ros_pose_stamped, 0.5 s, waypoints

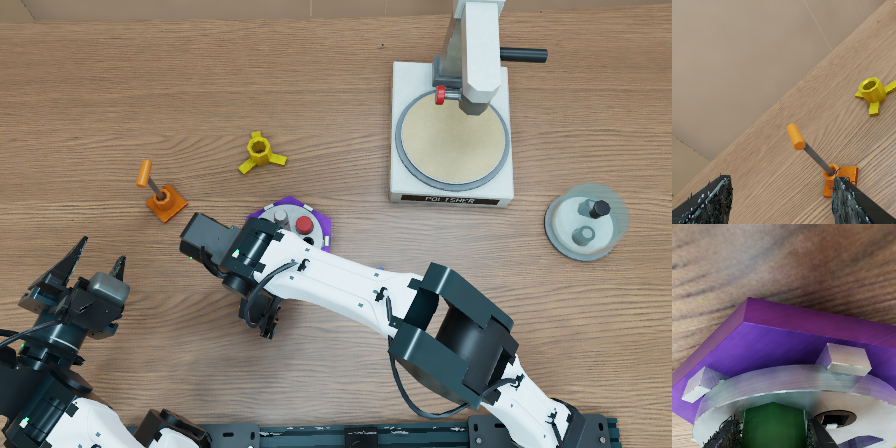R 274 110 46, 35 -13 -93, 33 94 -1, 27. L 235 329 214, 94 -28 -19, -33 -72 -60, 45. Camera 26 45 903, 33 -1 -94, -3 -100 1
right_pose: {position: {x: 0.2744, y: 0.1104, z: 0.0464}, orientation: {x: 0.165, y: 0.968, z: -0.035, w: 0.188}}
right_gripper: {position: 0.0265}
left_pose: {position: {x: 0.2347, y: 0.3286, z: 0.2138}, orientation: {x: -0.686, y: 0.352, z: -0.625, w: 0.119}}
left_gripper: {position: 0.0447}

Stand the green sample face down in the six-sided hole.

right_pose: {position: {x: 0.2670, y: 0.1174, z: 0.0894}, orientation: {x: 0.183, y: 0.964, z: -0.007, w: 0.192}}
right_gripper: {position: 0.0417}
left_pose: {position: {x: 0.2347, y: 0.3286, z: 0.2137}, orientation: {x: -0.687, y: 0.351, z: -0.625, w: 0.119}}
left_gripper: {position: 0.0450}
